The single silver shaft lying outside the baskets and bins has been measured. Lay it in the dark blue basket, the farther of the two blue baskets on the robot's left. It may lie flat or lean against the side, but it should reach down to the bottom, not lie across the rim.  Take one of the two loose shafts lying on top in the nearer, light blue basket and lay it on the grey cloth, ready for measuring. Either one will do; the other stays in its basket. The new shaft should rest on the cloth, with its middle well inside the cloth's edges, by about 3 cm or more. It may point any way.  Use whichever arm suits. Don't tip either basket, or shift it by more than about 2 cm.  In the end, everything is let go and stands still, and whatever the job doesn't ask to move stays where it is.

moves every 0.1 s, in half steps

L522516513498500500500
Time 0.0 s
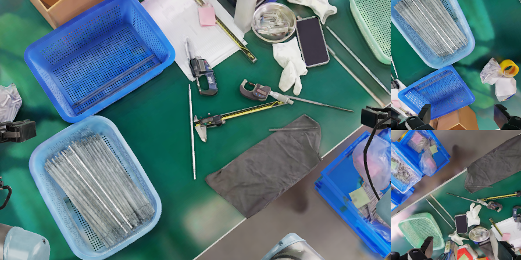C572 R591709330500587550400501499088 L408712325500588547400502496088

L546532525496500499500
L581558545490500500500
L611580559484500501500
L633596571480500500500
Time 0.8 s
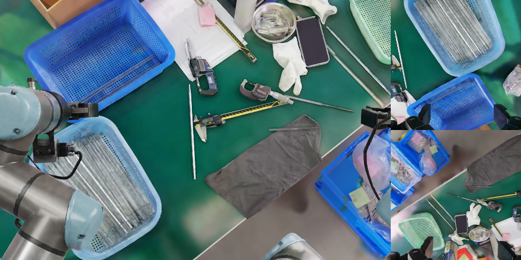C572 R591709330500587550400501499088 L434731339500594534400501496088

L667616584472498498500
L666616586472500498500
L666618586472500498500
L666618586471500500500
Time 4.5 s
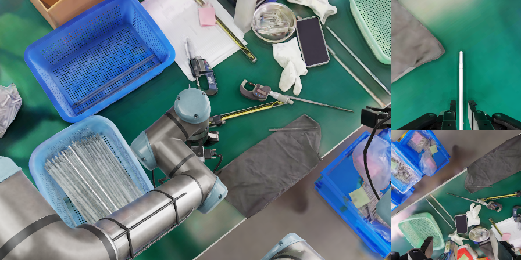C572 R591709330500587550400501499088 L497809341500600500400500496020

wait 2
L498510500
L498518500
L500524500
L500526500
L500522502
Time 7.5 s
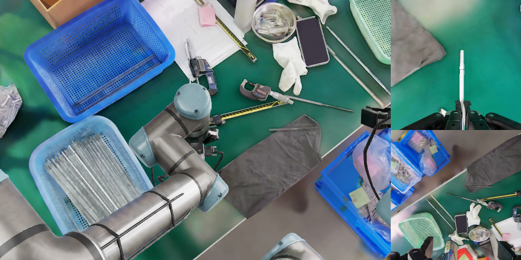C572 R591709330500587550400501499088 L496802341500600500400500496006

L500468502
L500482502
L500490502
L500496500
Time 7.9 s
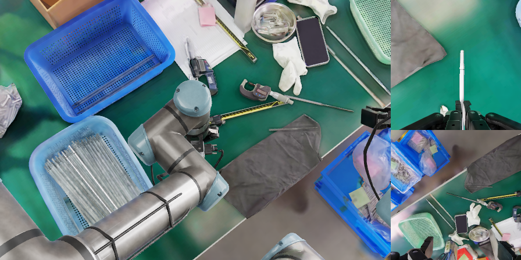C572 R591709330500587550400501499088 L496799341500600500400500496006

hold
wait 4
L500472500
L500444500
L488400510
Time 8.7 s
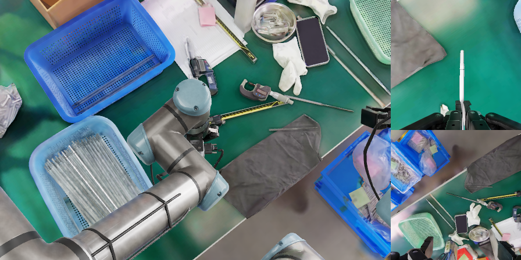C572 R591709330500587550400501499088 L496797341500600500400500496006

L478366518
L438366545500514500494
L400374570500524500494
L365408593500538500494
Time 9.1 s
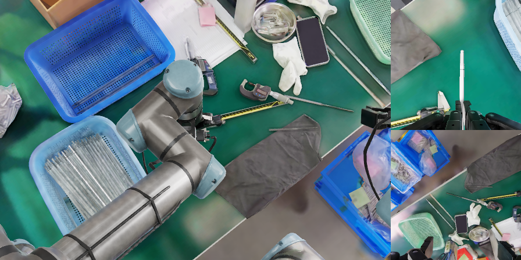C572 R591709330500587550400501499088 L492782344500600500400500499006

L341440611500546500494
L325466620500552500494
L318484627500554500494
L313494628500556500494
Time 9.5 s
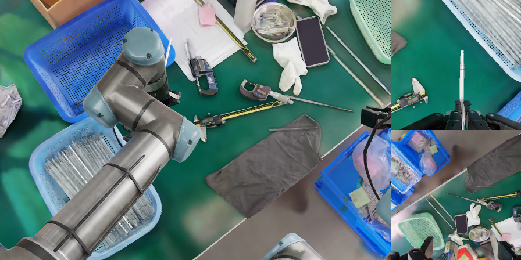C572 R591709330500587550400501499088 L473775358500600500402500518006

L311498630500556500494
L311500630500556500494
L311500632500556500494
L313512630500554500494
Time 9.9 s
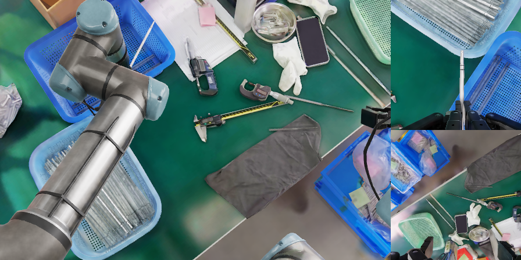C572 R591709330500587550400501499088 L448774375500600500410500543006

L313524628500550500494
L337570612500538500494
L359612594500526500494
L401648566500516500494
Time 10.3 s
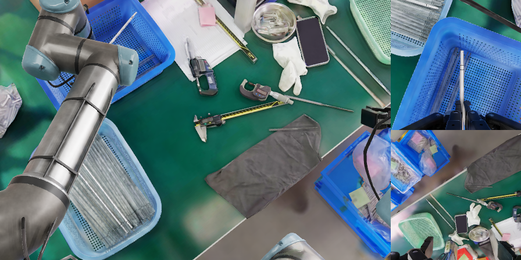C572 R591709330500587550400501499088 L430779388500600500418500557006

L437672542500508500494
L465668524
L482660509
L491630502
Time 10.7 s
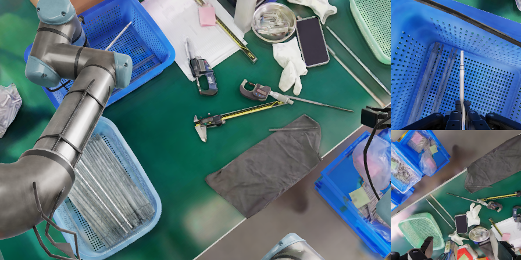C572 R591709330500587550400501499088 L423801393500600501420500560006

L496604499
L498570500
L498544500
L498526500498500500524
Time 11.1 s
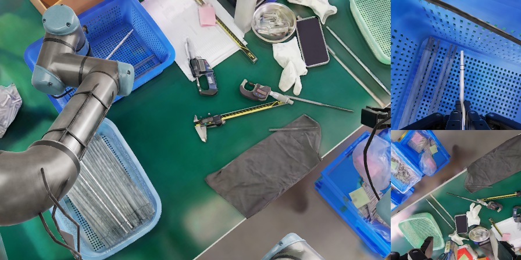C572 R591709330500587550400501499088 L423810393500600501420500560006

L498514500498500500524
L498508498498500500524
L500504500500500500524
L500502500500500500514
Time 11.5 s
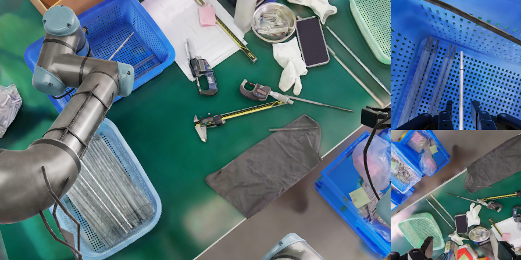C572 R591709330500587550400501499088 L422811393500600500420500560030

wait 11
L500470500
L500440500
L500392500
L500352502
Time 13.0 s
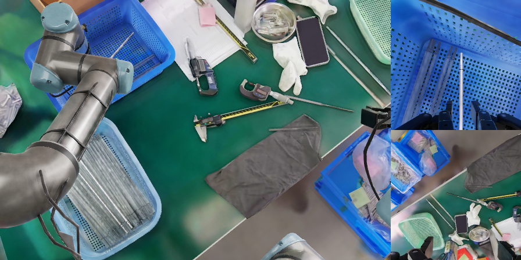C572 R591709330500587550400501499088 L422806393500600500420500560030

L500324488500494500500
L499306473500486500500
L500318439500462500500
L500334406500440500500
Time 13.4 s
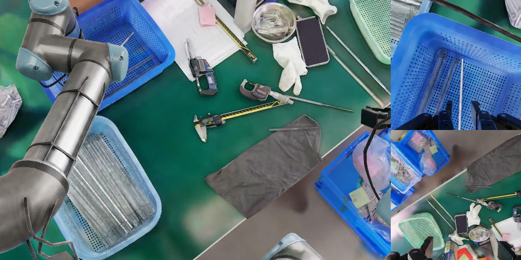C572 R591709330500587550400501499088 L422788391500600499418500557030

L501372372502422500500
L500406345500408500500
L501436329500402500500
L501454321500398500500
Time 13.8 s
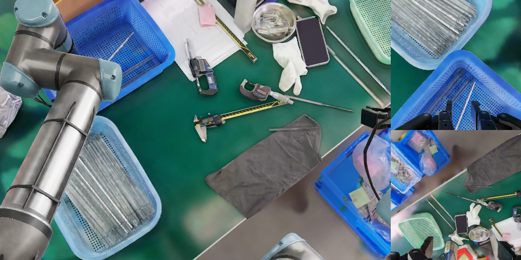C572 R591709330500587550400501499088 L422773376500600500404500527030

L500466314500398500500
L501472313500396500500
L501476311500396500500
L501478311500396500500
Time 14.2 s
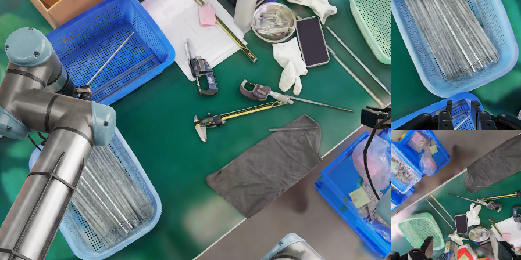C572 R591709330500587550400501499088 L422768351500600500402500479030

L500480314500402500500
L501482321500410500500
L501484343500432500500
L501486364500450500500
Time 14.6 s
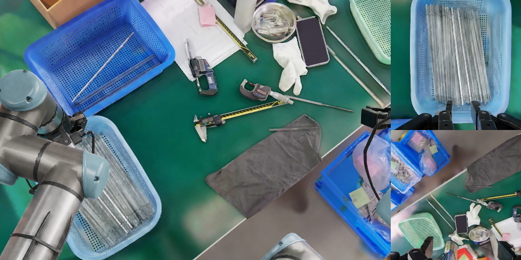C572 R591709330500587550400501499088 L423766330500600500417500444030

L499490404500470500500
L500494439500484500500
L498496467500492500500
L499498484
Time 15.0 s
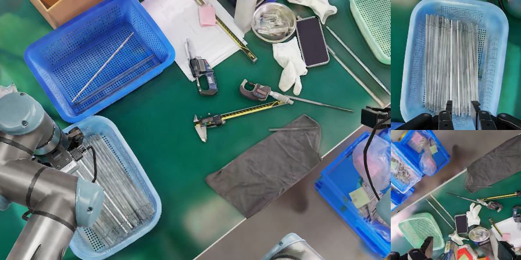C572 R591709330500587550400501499088 L422765321500600499423500437030

L500498492
L501498496
hold
hold
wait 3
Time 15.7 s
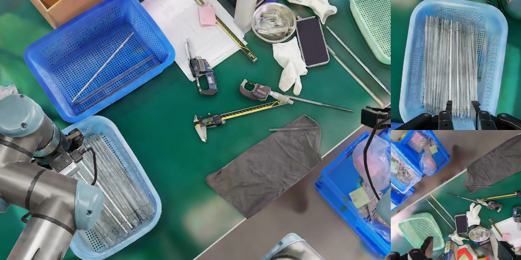C572 R591709330500587550400501499088 L423765320500600500423500436030

L500532498502500500485
L503564495504500503485
L505614493505498503485
L506652491507498505490
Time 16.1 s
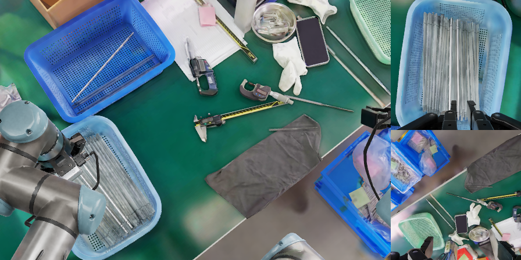C572 R591709330500587550400501499088 L423771319499600501423500436016

L505672493507498505500
L505678493505498505500
L503654495
L501630494
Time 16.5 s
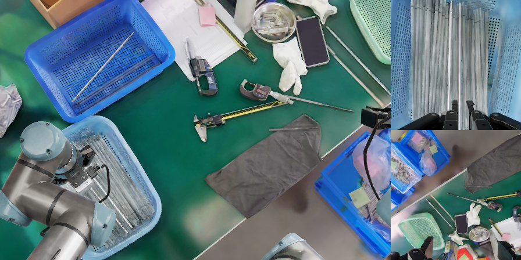C572 R591709330500587550400501499088 L424790319498600503423500436015

L499588496
L498556498
L498530500
L500516500
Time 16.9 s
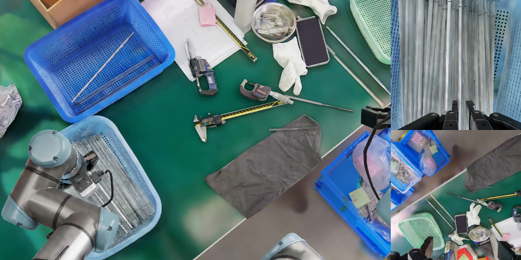C572 R591709330500587550400501499088 L424800318497600503424500435015

L500508500
L500504500
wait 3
L500510500
L498518500
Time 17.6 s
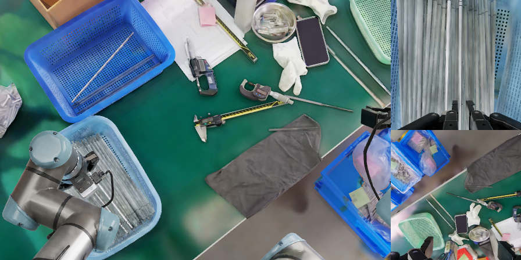C572 R591709330500587550400501499088 L424801318497600503424500435015

L498522500
L500524500
L500522500
L500518500
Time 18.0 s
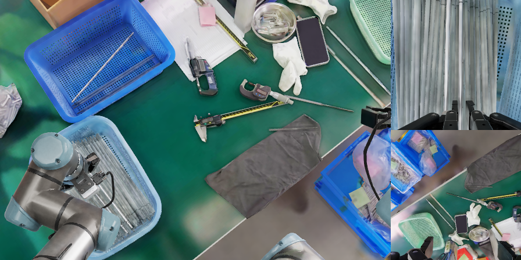C572 R591709330500587550400501499088 L424804318497600503424500435015

L500512500
L500508500
L500504500500500500485
L500502500500500500485
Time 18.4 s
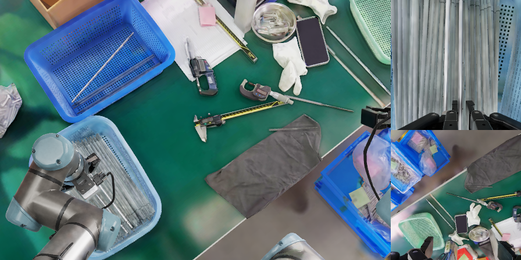C572 R591709330500587550400501499088 L424805318497600503424500435014

L500500500500500500485
hold
L500500500500500500495
L500500500500500500495
L500500500500500500495
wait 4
L500486500
L500472500
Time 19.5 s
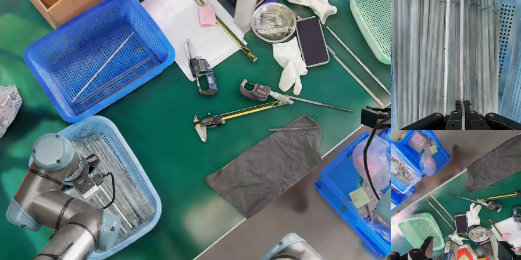C572 R591709330500587550400501499088 L424805318497600503424500435006

L500446500
L500424500
L500412500
L500406500
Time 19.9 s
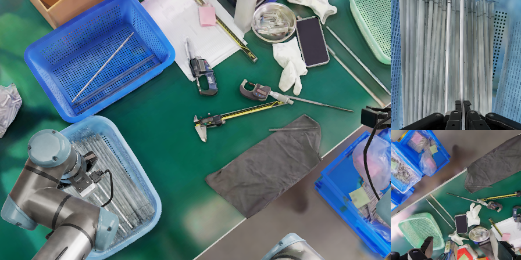C572 R591709330500587550400501499088 L424799318497600503424500435006

L500428500
L500450500
L500470500
L500484500
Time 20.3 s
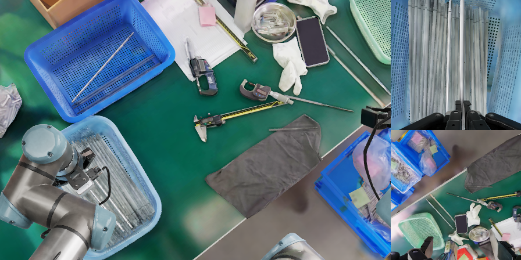C572 R591709330500587550400501499088 L424790318497600503424500435006

L500490502
L500494502
L500496502
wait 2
L514474503
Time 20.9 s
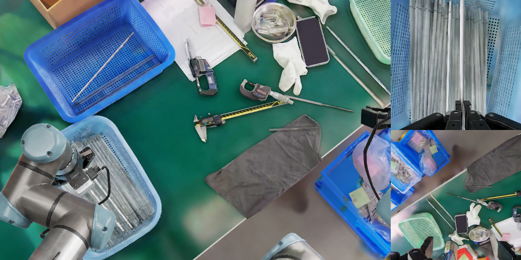C572 R591709330500587550400501499088 L424790318497600503424500435006

L530452504500502500495
L575454511500514500495
L617464515500526500495
L659480521498548500495
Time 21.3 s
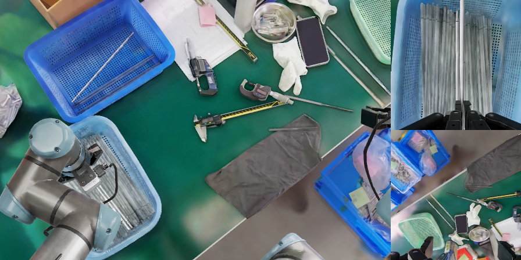C572 R591709330500587550400501499088 L431785320497600504421500439006

L689494525498566500495
L709504527498580500495
L721508528498590500495
L727510527498594500495
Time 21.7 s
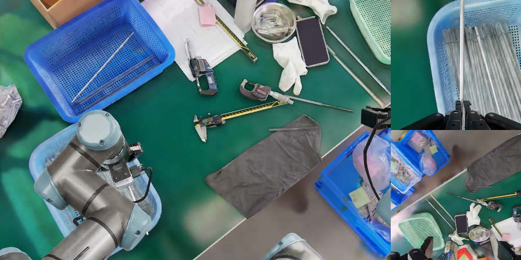C572 R591709330500587550400501499088 L455784323498600503406499466006

L729512527496598499495
L731512528496598501495
L731514528496600501495
L731514528496600501495
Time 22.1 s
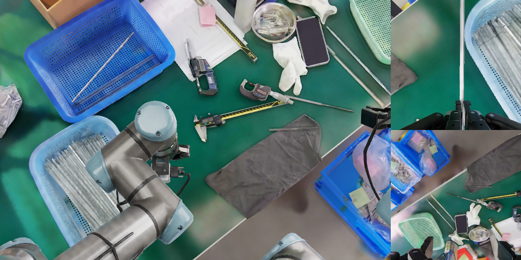C572 R591709330500587550400501499088 L482785327499600503400499507006

L731514528498600500495
L731514528498600500495
L729514527498598500495
L729516527496598499495
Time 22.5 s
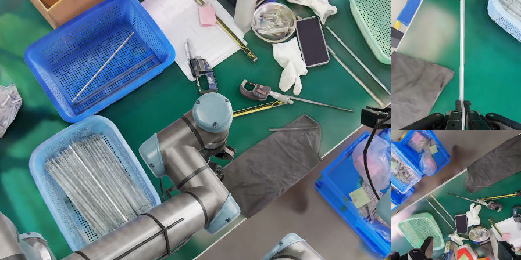C572 R591709330500587550400501499088 L509787331500600502411499547006

L729516525496598501495
L728526525496590501495
L726536524498580502495
L697570523498558502495
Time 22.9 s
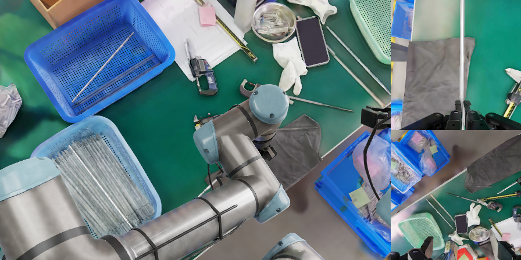C572 R591709330500587550400501499088 L537789335500600501435500576006

L671600520498540500495
L626618513498524500495
L590626508500512500495
L555612503
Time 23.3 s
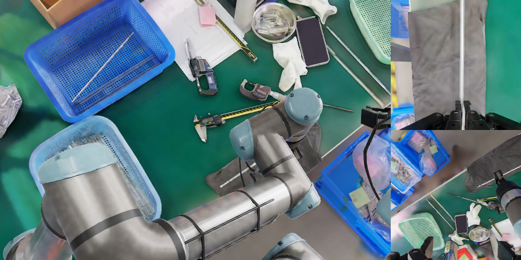C572 R591709330500587550400501499088 L553802337500600500445500584006

L531594500
L516566499
L508542500
L502526498
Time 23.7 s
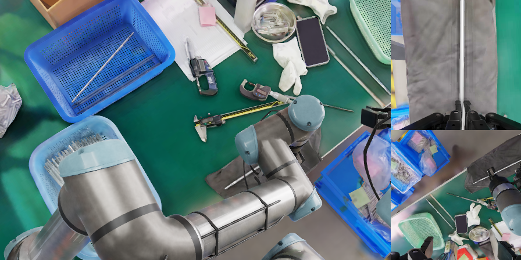C572 R591709330500587550400501499088 L556810337500600500446500584006

L500514498
L500508498
L500506498
L500506498
L500504498
L500504498
L500504498
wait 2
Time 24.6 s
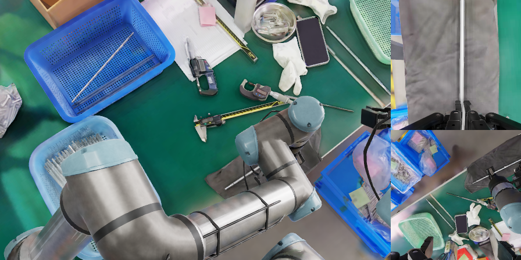C572 R591709330500587550400501499088 L556811337500600500446500584006

L500502498500500500529
L500502498498500500529
L500500498498500500529
L500500498500500500529
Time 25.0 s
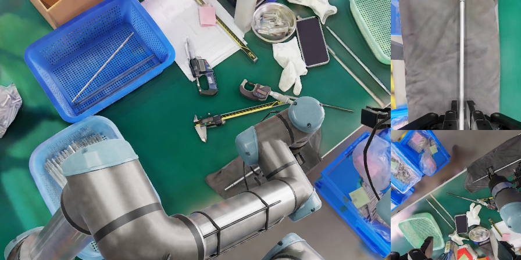C572 R591709330500587550400501499088 L556812337500600500446500584017

L500500500500500500517
hold
hold
hold
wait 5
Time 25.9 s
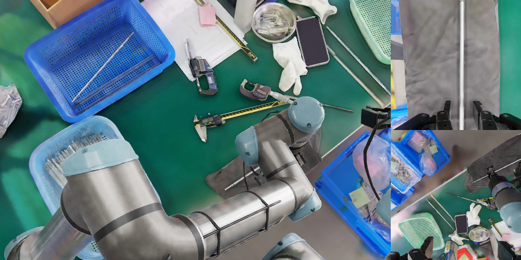C572 R591709330500587550400501499088 L556812337500600500446500584034

L500478500500500500540
L500456500500500500540
L500422500500500500540
L502390500500500498540
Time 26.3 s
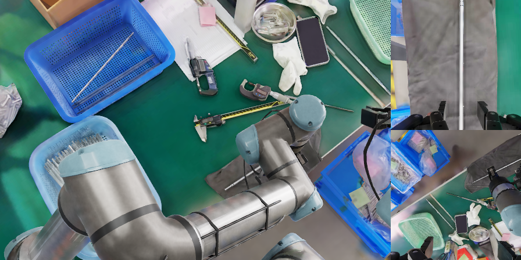C572 R591709330500587550400501499088 L556808337499600500446500584055

L500372500500500500540
L500360500500500500525
L500370500500500500513
L500382500500500498514
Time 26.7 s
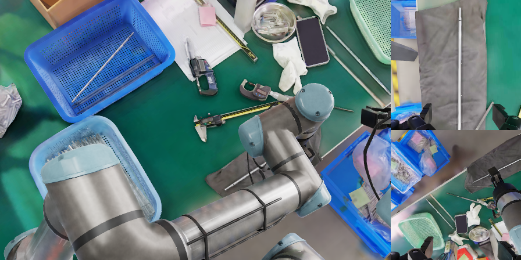C572 R591709330500587550400501499088 L556793337499600500446500584086

L500414500
L500444500
L500466500
L502482500
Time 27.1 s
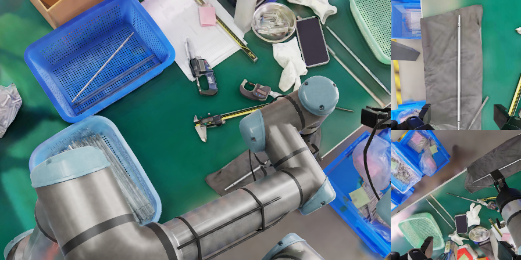C572 R591709330500587550400501499088 L556786337500600500446500584087

L502488500
L502492500
L502492500
L500494500
L500494500
L500496500
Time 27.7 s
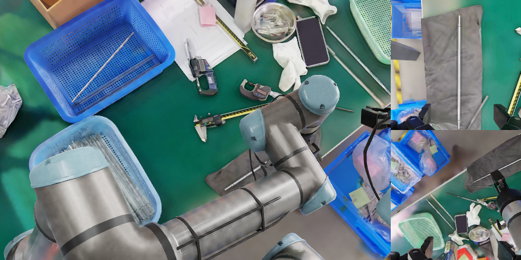C572 R591709330500587550400501499088 L556784337500600500446500584087

hold
hold
hold
hold
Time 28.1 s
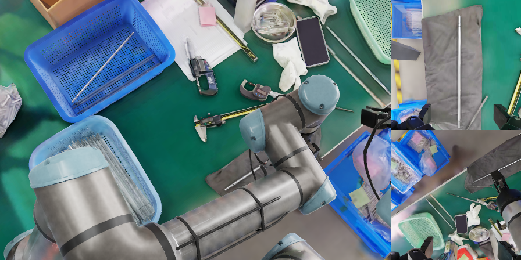C572 R591709330500587550400501499088 L556784337500600500446500584087

hold
hold
hold
hold
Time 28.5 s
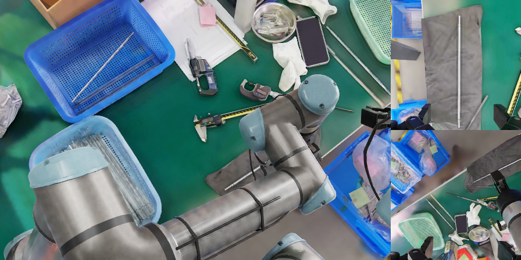C572 R591709330500587550400501499088 L556784337500600500446500584087

hold
hold
hold
hold
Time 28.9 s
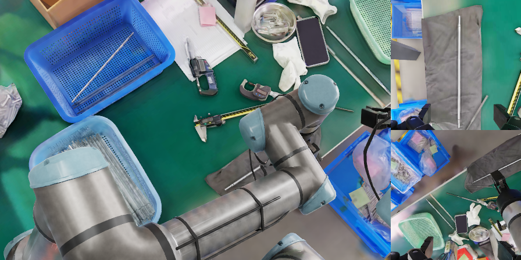C572 R591709330500587550400501499088 L556784337500600500446500584087

done
